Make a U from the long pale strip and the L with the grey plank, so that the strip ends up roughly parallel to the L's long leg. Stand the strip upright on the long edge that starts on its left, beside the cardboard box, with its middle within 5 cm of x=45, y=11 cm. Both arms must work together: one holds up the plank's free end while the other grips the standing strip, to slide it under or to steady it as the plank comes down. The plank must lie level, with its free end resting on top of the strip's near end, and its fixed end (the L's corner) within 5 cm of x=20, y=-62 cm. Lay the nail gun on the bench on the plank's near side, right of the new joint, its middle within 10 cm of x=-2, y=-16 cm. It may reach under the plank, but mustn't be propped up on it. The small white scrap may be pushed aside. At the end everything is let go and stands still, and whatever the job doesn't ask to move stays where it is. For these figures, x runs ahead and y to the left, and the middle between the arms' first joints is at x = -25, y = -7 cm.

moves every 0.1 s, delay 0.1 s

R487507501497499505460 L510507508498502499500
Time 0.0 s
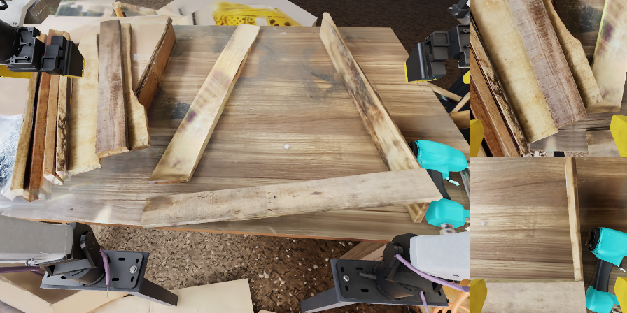C554 R586566342499589546600502499095 L410565349502588548600499498094

R473515502494499509460 L521514516497504497500
R463520503491498513460 L527519522495505497500
R457524503490499516476 L529523525494504496500
R457524503489500518486 L528523525494503496500
R457523501490500518500 L527521524495502496500
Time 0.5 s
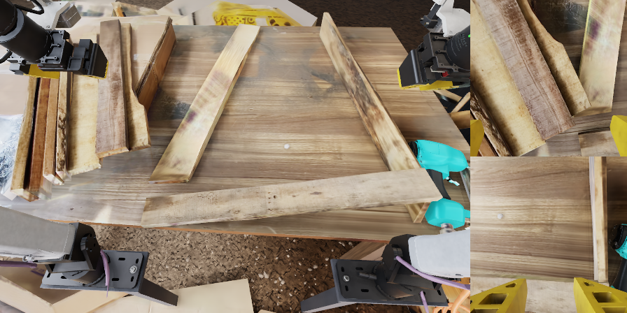C554 R575573343487592537599513502032 L420571356509590542599495489094

R456521502490500518500 L528521524495503496500
R455521503490500518500 L529521524495503495500
R455519504490500518500 L529520524495503495500
R455520504490501518500 L531518525495503494500
R454520504490501519500 L532516526496504494500
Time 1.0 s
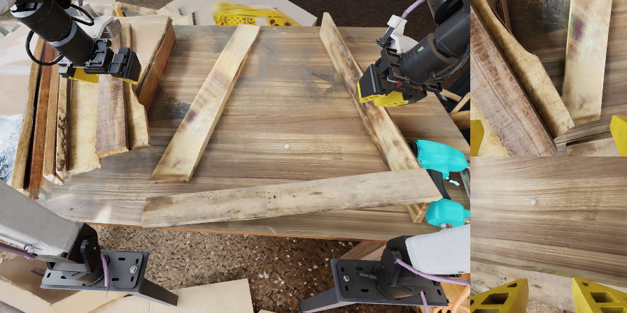C554 R559582345470592525595531500032 L431582365515593533598491483094

R455519503490500518500 L532513526497504494500
R454519503490500519500 L533514525497504494500
R454518504490500519500 L534514525496504493500
R454518503490500519500 L533515524496504493500
R454517504490499519500 L533516523495505493500
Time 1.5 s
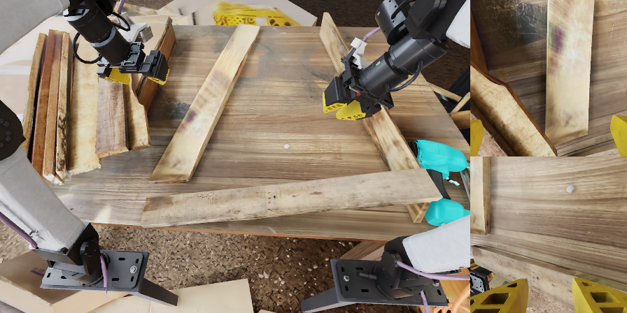C554 R543591346452587513587548495032 L443589376522594527596485477094

R453518503490499519500 L533518522494505494500
R454517503490499519500 L532517521494505494500
R454519502490499518500 L530522517493505495500
R455520503490499518500 L526526513491504495500
R457521503491499518500 L524528511490504496500
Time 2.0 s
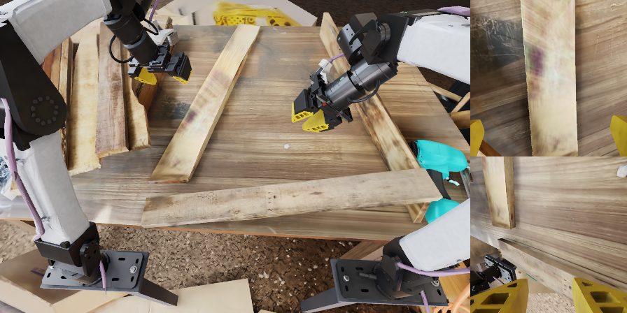C554 R528600347437578502577563490032 L454598385528594520593479471094

R460525503491499517500 L519532507489504497500
R465526502493499515500 L514533501489503498500
R469525502494499513500 L509532496489503498500
R477516502496499510500 L507522495491502498500
R481512502497499509500 L505519495492502499500
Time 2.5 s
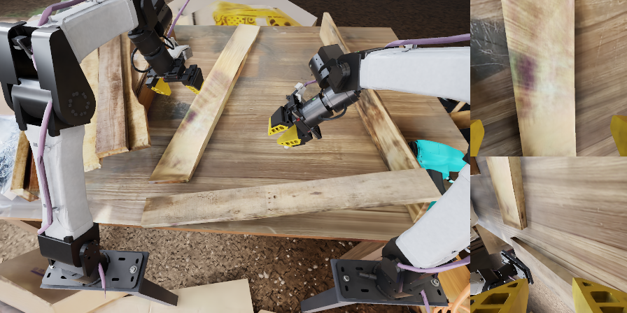C554 R517612347428569495568571483032 L458610388529595509592474472094

R484511501498499508500 L504518495493502499500
R485513498497499507500 L504517495494503499500
R487514496497499506500 L504516495494503499500
R488511497497499505500 L503515495494502499500
R490508497497499505500 L503515495494502499500
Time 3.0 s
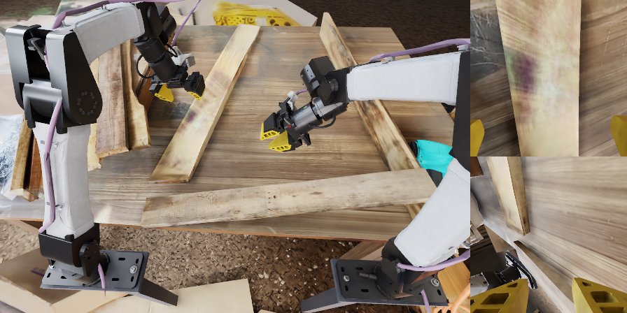C554 R513617348424565495565574483032 L458615388529596505592473472094

R490507497497498504500 L503514495494502499500
R491508495497498504500 L503514495494502499500
R491509494497498504500 L503513495495502499500
R492508494496498504500 L503511495495502499500
R494505495497498503500 L503508495496502499500
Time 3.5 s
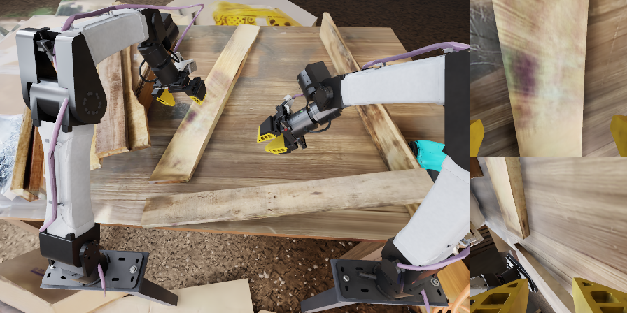C554 R512620349423564495563575483032 L459618388529596502592473472094

R495502495497498503500 L502507495496502499500
R495501494497498503500 L502506495496501499500
R495500494497498503500 L502506495496501499500
R495501494497498502500 L502506495496501499500
R496501494497499502500 L502505495496501499500
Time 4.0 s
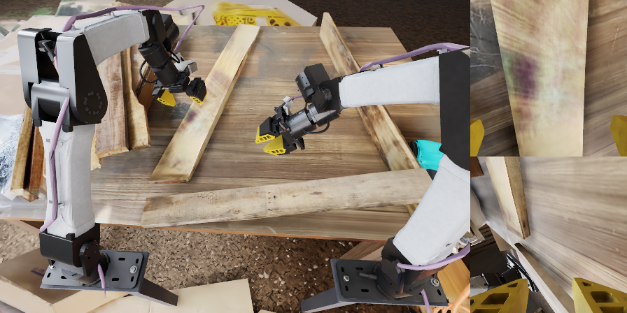C554 R511620348422562494562576482032 L459619388529596502592472471094

R498501496 L501502495497501499500
R500501498 L501499497
L500497499
L500497500
hold
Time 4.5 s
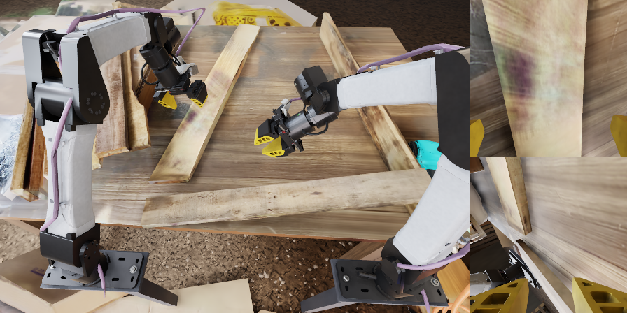C554 R510621347421561492561577481032 L459620387530595499591471471094

hold
hold
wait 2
L497514501
L495528501
L495538500
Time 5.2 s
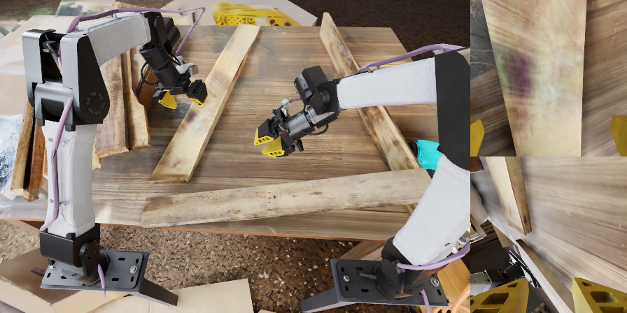C554 R510621347421561492561577481032 L459622387530595498591471471094

L496541500
L499535505
L500533506
L506523503
L513515499
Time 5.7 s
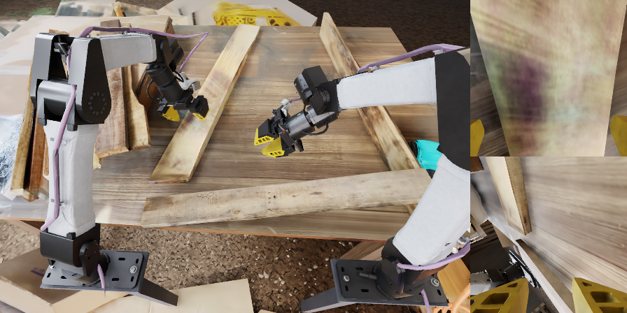C554 R510621347421561492561577481032 L459634386530595497591471471094

L524508495501498499500
L534505491500496498500
L539504488499494499500
L539502489499492498500
L541500489500492498500
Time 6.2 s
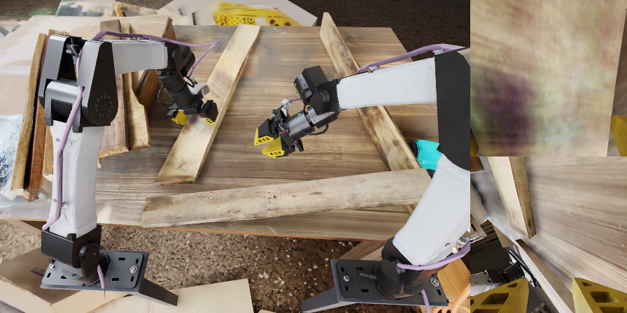C554 R510621347421561492561577481032 L469636384530596499592471472094

L541499490500491498500
R497500500 L540499491500491498500
R495500500 L540498492500490498500
R493500501 L540498493500490498500
R491500501 L540498495500490498500
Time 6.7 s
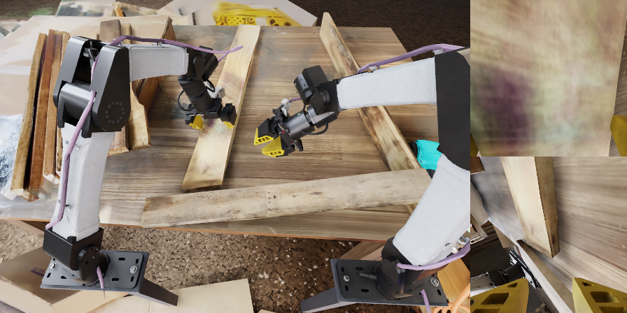C554 R510621348421561493561577481032 L482637380529596501594471479094

R490500501 L520487499501492498500
R491499502 L499477503501495499500
R493498503 L489477504501496499500
R493498504 L484472493500498496500
R492498505 L479469481498500492500
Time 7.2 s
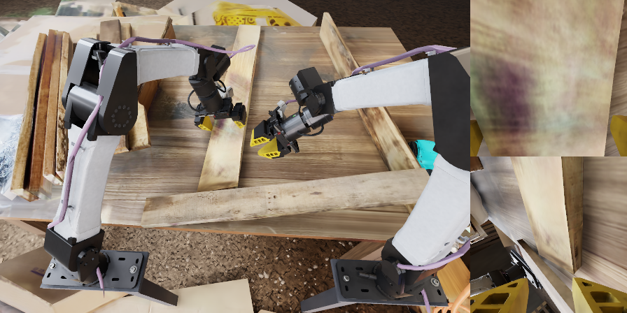C554 R507621347421560491561577480032 L486635379530595500594471484094

R492498505 L477467473498501490500
R492497505 L480467468498503488500
R492496506 L483471466499504486500
R492495507503500499500 L486477465498504486500
R493495507503500499500 L491481475500503488500
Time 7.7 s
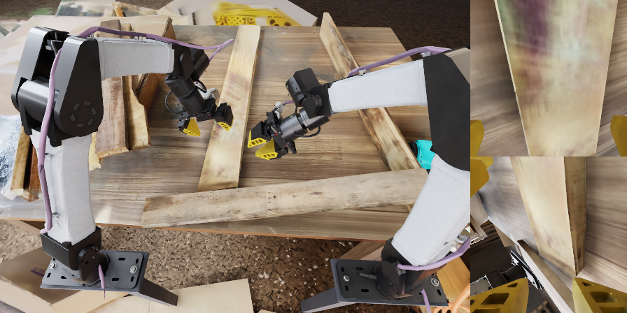C554 R505622346421561491561576479032 L477627365540591491590459485094

R493495507503500499500 L494482481501503489500
R494495507503500500500 L495484483501503490500
R494495507503500500500 L494485483501502491500
R494494507504500500500 L493485485501502492500
R494494507504500500500 L494485487502501493500
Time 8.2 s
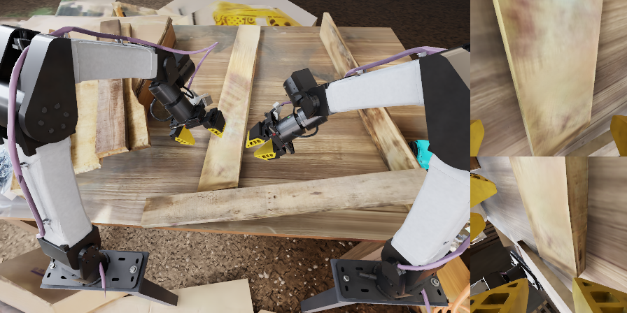C554 R505622346421561490561576479032 L475624358548586487585450484094

R494493507504500500500 L495486489502501493500
R494494507503500500500 L496488490502501494500
R495494506503500500500 L496489491502501494500
R497497504 L495489491502501495500
R498500502 L495489491502501495500
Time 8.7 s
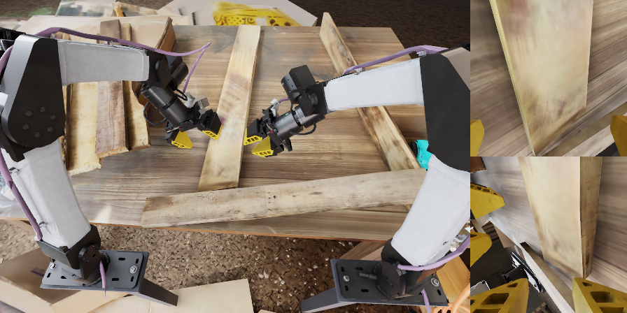C554 R503621348421561492561577481032 L474623354552584484582446483094

R498500502 L496489494502500496500
R499499502 L497490495502500497500
R499499502 L498491496502500498500
L497492496502499498500
L497492496
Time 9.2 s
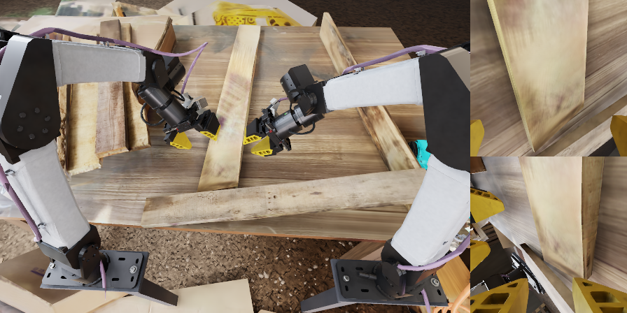C554 R503621348421561492561577481032 L473622353554583484581444483094

L497492497
L498493499502499498500
L499496501
hold
hold
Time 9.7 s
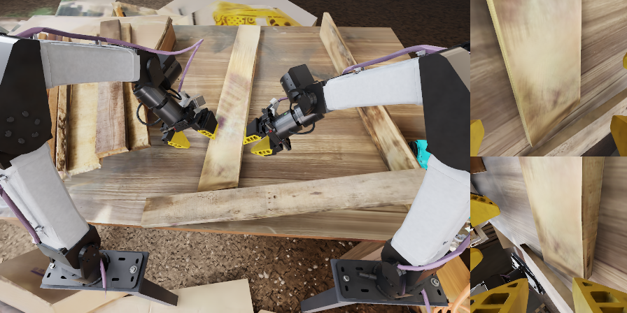C554 R503621348421561492561577481032 L472620352555582486580443483094

hold
hold
hold
hold
hold
R496510499 L500514499500500500460
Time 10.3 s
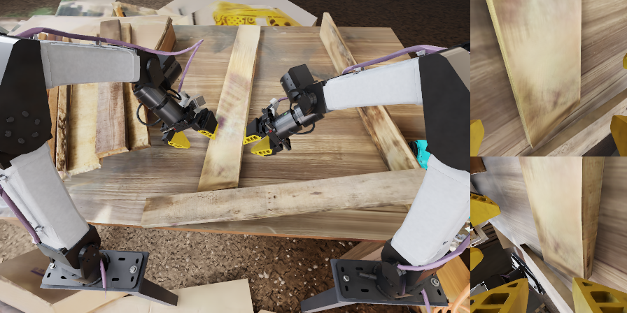C554 R503621348421561492561577481032 L473620352556582486580443482094

R492518499 L500524498500500500460
R491521498 L500526498500500500462
R494523496 L502525501500500500483
R497521496 L503524504501500500491
R499519497 L503525503
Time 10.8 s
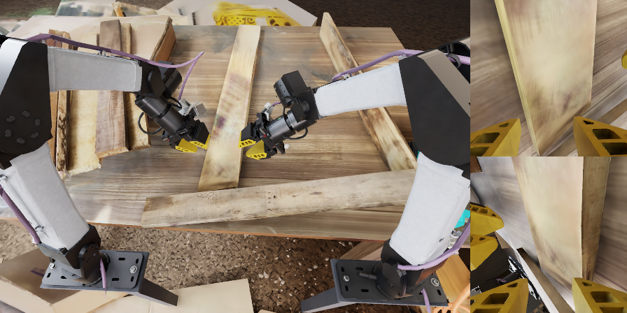C554 R499626349421561492561577482032 L472626351556582488580443481039

R499517497 L503524501
R500516496 L503521501
R501515495 L503519500
R502514494 L503519499
R502514494 L503519498497500501500
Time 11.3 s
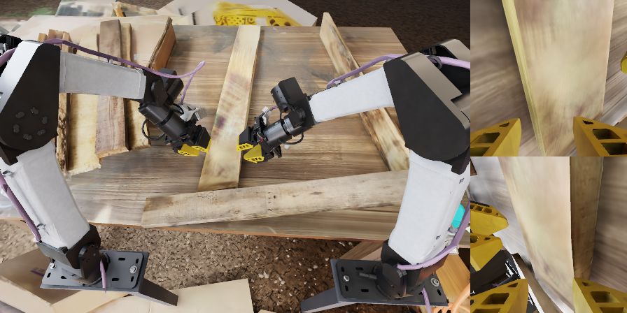C554 R498630349421561493561578483032 L472631352557582489579442481038

R502514494 L504519498497500501500
R502513494 L503517498497500502500
R503511494 L503514498497500502500
R503509494 L502512498497500502500
R503508493 L502511498497500502500
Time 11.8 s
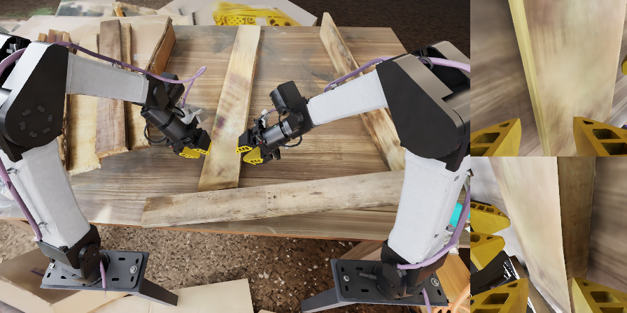C554 R498632350421560493561578483032 L473634352557582489579442481038

R503508493 L501511497496500502500
R504508493497500498500 L501511497496500502500
R503507494 L501510497497500502500
R502504496 L502508498
R502503497 L502503499
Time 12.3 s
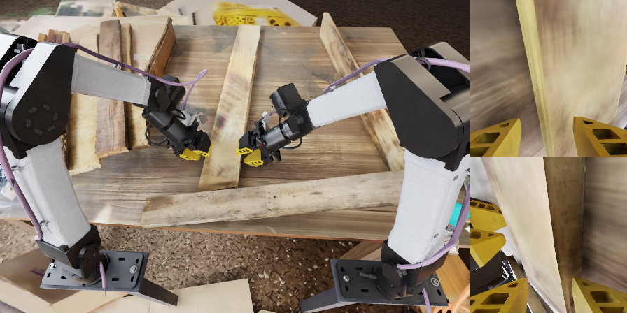C554 R498634349421561493561577482032 L473636352556582487580443482038

R501502497
hold
hold
hold
hold
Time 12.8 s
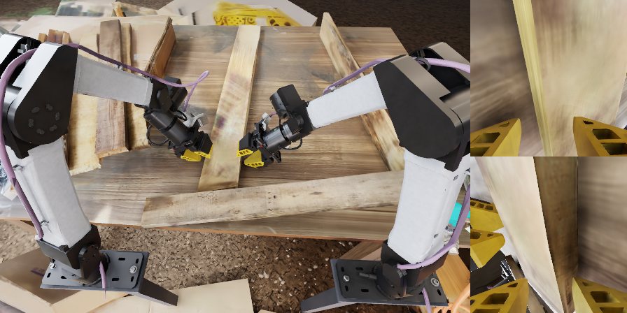C554 R499634348422562492562576481032 L473637351556582486580443482038

hold
hold
R493498502501500501500 L511498500500500499500
R485497503502499502500 L522497498500501498500
R481491505504498504500 L527492497500502494500
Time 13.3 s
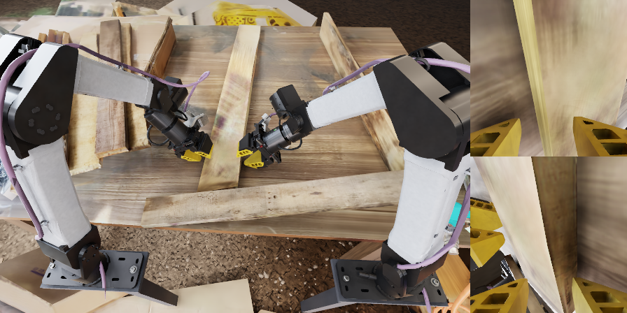C554 R498635347422562491562576481032 L475637351555582486580443482038

R479484510507498506500 L527488497500503491500
R484478526511500507500 L522485511502502490500
R484474538514500509500 L525482522505502488500
R480470535515498510500 L530479517504504486500
R475465529516496512500 L534475510504505483500
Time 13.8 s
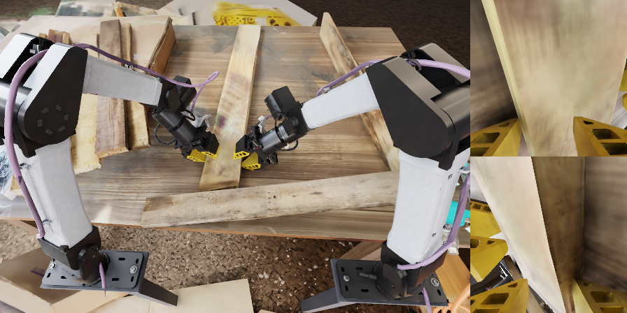C554 R496635349423563491563575479032 L478637353554583486581445483038

R474461521515494513500 L533472501503506482500
R473457517515493514500 L533468497502507481500
R474452515515493515500 L534462496501507481500
R475446513514492515500 L536456495501506481500
R478442513514492515500 L538451495501506481500
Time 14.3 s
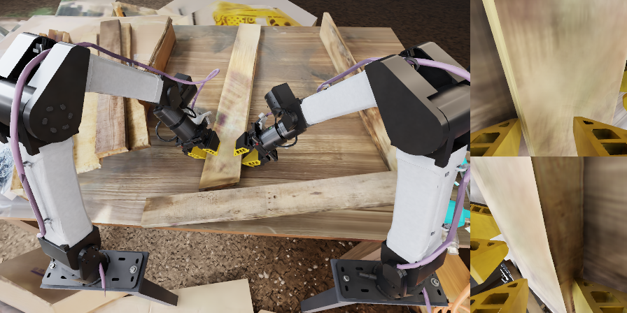C554 R497635350423564490564574479032 L478636354553583486582445483038

R480438512514492515500 L540447494502506481500
R484435511514492516500 L543443494503506480500
R485433510514492516500 L544440494504506480500
R486431510514491517500 L545437495505506480500
R483436510515491517500 L541442496505506480500
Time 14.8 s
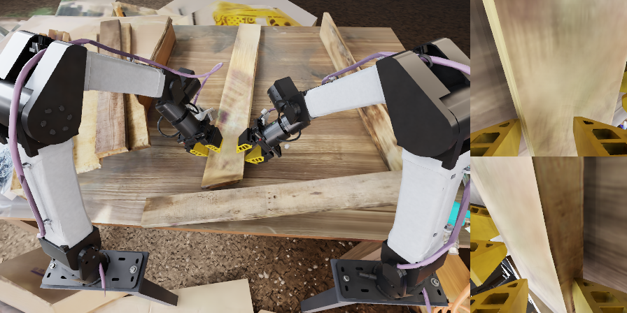C554 R499630349425565488566572478032 L481632353553583484582445485038

R483437510514491518500 L542441496505506480500
R484436509514491518500 L543440496506506480500
R487434508513491518500 L546437496506505480500
R484437508514491519500 L543440496507506480500
R483440497512490519500 L540442486506506480500
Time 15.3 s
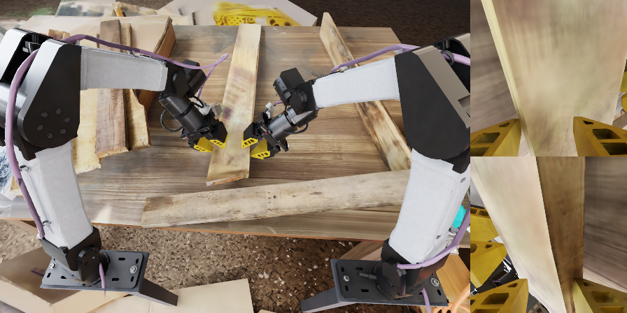C554 R503625349426566487567571478032 L484626353553583484583445487038

R481443487511490519500 L538445475505506480500
R482446479510490519500 L538448469505506480500
R484452474510490519500 L539453465505506479500
R483460474510490519500 L538462466504506480500
R482466476510490519500 L537468469504506480500
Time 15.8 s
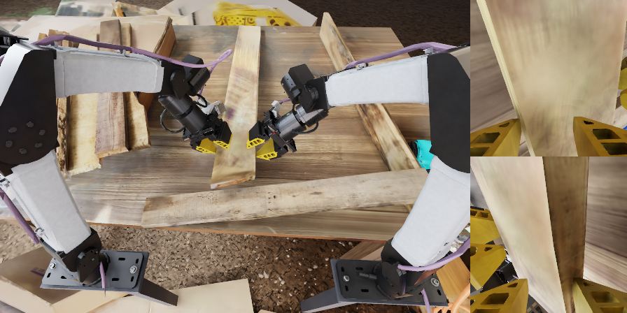C554 R506621342426565486567572480032 L487621345554583486582445486038

R480472488511491518500 L535474481505505480500
R478476500513492518500 L533479494507505480500
R480481507513494516500 L527483502507504483500
R483487508511495514500 L523489503507504485500
R484487508511495512500 L524486503506504485500
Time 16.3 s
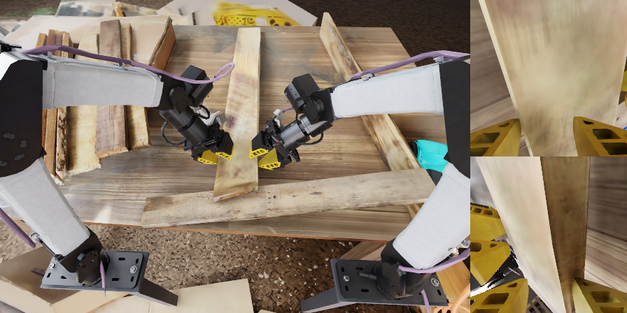C554 R506622338424563486565574481032 L487625340554584487583445488038

R487490507509496509500 L520488503505503487500
R490493507508497507500 L516488502504503489500
R492495506507498506500 L514491502504503491500
R493497506506498505500 L511492502504502492500
R495498505505498504500 L509493502503502493500
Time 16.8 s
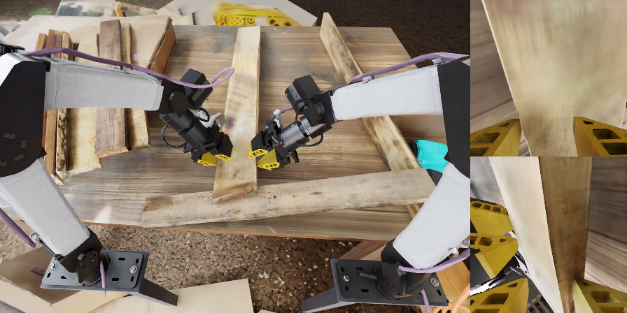C554 R506622338422562486563576483032 L487626340553584488583446488038

R495498505505498504500 L510493502503502493500
R497500505504499503500 L507494501502501494500
R499501504504499502500 L505496501502501495500
R500502504503500501500 L502498501502500496500
R501502503 L501498500501500497500
R500502503 L502497500501500497500
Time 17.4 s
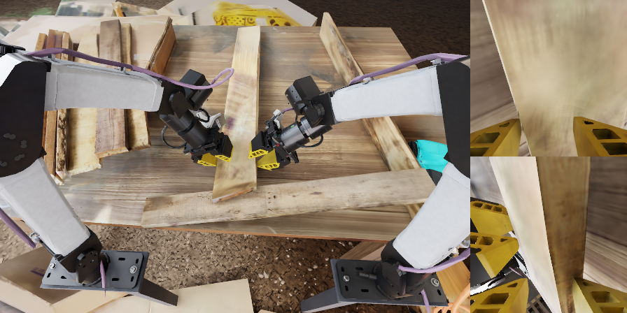C554 R506623338422561487563576483032 L487626341554584489583445488038

R500501503 L501497500501500497500
R500499504 L501496500501500497500
R500498504 L501497500501500497500
R500498504 L501497500501500497500
R500498504 L502496500
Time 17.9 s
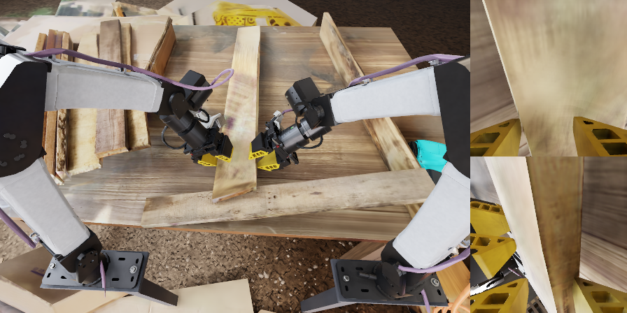C554 R506623338422562487563576483032 L487627341554584489583445487038

R500498503 L502495499
R500498503 L502495499
R499498503 L502495499
R499498502 L502495499
R499498502 L502495499
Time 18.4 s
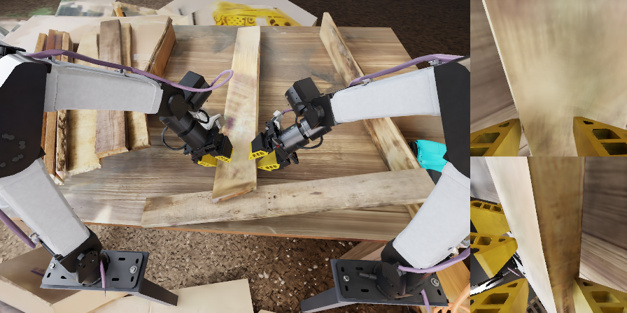C554 R506623338422562487563576484032 L487627341554583490582445487038

R499498502 L502495499
R499498502 L502496499
R499498502 L502497500
R499498502 L501498500
R499498502 L501498500
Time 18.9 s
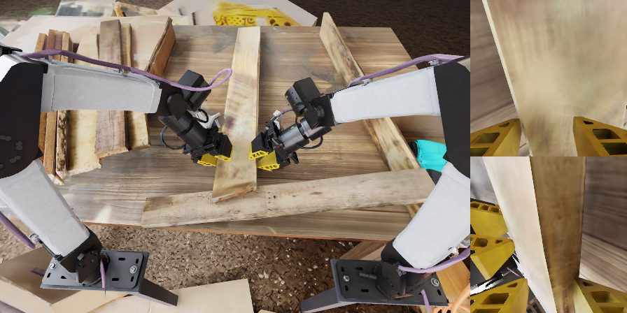C554 R506623338422562487563576484032 L487626341555583490582444488038

R499498502 L501499500
R499498502
R499498501
R499498501
R499498501
R499499501
R499499501
R499499502
R499499501
R500500505505506501537 L493487501500500500526
R501501508509512502537 L486475501500500500527
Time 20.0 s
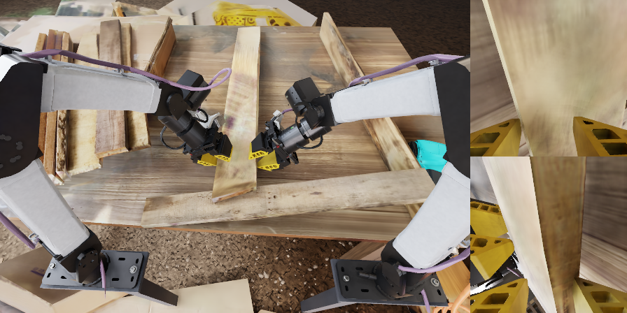C554 R506623339421561489562577486049 L488625340557582489581442488050

R504502508510516502520 L478465503504499505515
R505501509509518501500 L470462506508497510500
R502499511508517500500 L469471504508496514500
R500501512507517500500 L466476503509494519500
R499502513507517500500 L463479504509492522500
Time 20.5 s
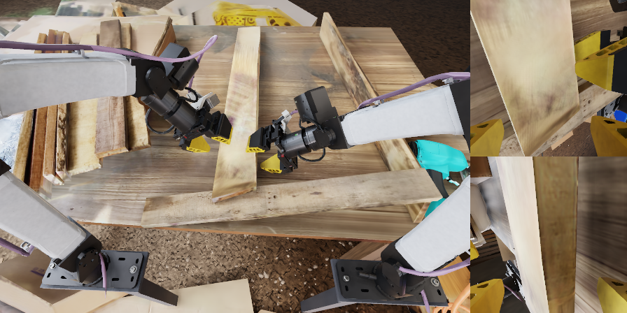C554 R506624342419557512556582488069 L484607340559581496579441484065

R500503512506517500500 L464481505510491523500
R500503513506517500500 L461478506511491523500
R499502515507518501500 L458478507511490523500
R499501515508517501500 L457479507510490523500
R499503516507518501500 L452482508510490523500
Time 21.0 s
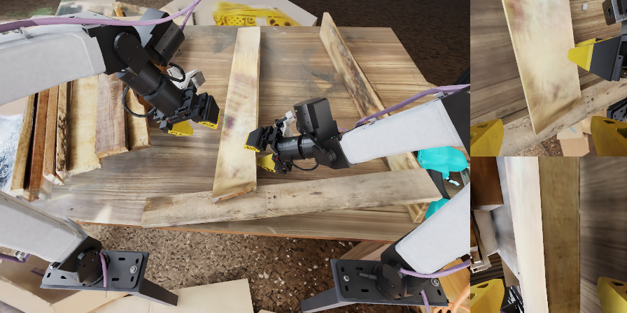C554 R505625347421552532552585490069 L476593342547587511587455483065

R500505516507518500500 L446485508509490522500
R501509516506518500500 L443487508508490522500
R502513515505519499500 L438488510508491520500
R503513515505519500500 L437490511508493519500
R503511516506519500500 L437492510507495519500
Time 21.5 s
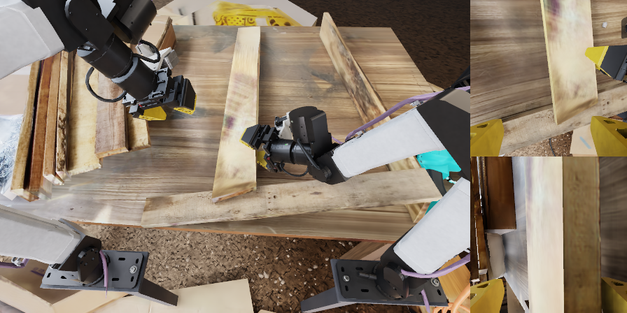C554 R502625351426545550548588493069 L462584343536590523593466487065

R505510512504515500500 L438492509507496519500
R506508508501511499500 L439491508506496518500
R507508504498508498500 L440491507506496518500
R507510501497506498500 L440490507506497518500
R506512499496505497500 L440490506505497518500
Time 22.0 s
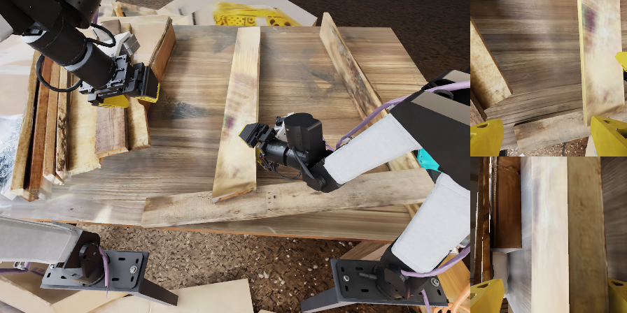C554 R502624355430539560545589494069 L444578346526591533596475491065

R505513498495504497500 L440490506505497517500
R505513497495503497500 L441490505504497517500
R504513497495502497500 L442490504504498517500
R504512497496501497500 L445491503503498517500
R502508497497500498500 L457495502501499515500
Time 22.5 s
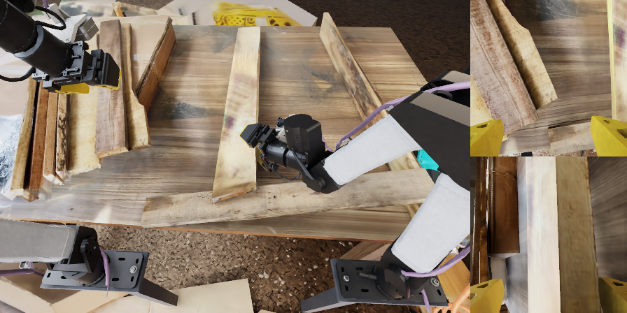C554 R503626355433542562546588490069 L426572349517589542599484494065

R501505498 L462497501500499514500
L465499500499499513500
L464499501499497512500
L468501501498497511500
L472502501498498510500
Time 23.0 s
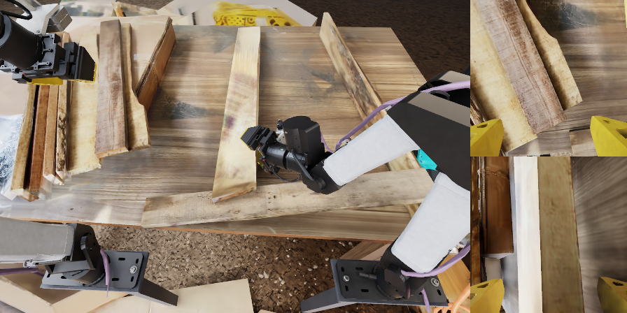C554 R503627355434544561547587489069 L417568350511588547599491494065

L475503501497498509500
L476504501497498509500
L477504502497497509500
L477505502496497508500
L477504502496497508500
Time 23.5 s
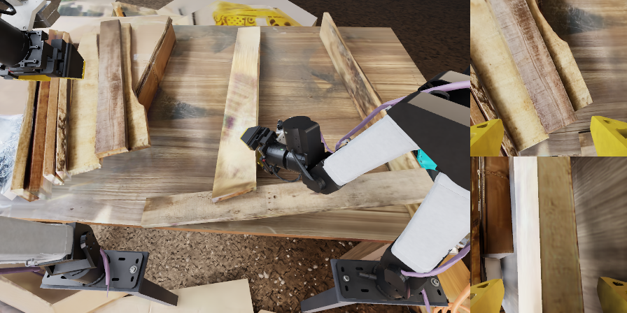C554 R503627355434544561547587489069 L413567350509587549600493493065

L479505502496497508500
L482508501495497507500
L484509501494497507500
L484509501495497507500
L484509501495497507500
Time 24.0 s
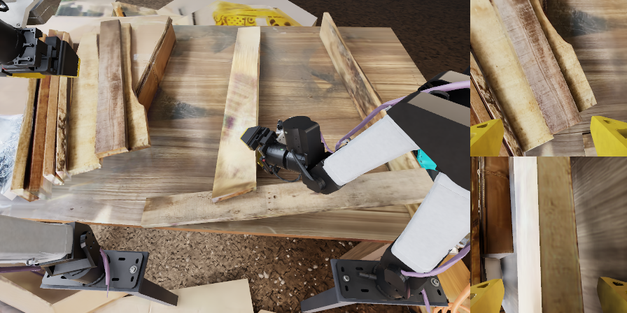C554 R503627355434544561547587489069 L412566350508586550600494493065

L485509501495497506500
L486509500495497506500
L488506499496497506500
L492502498498498505500
L495500498499498503500
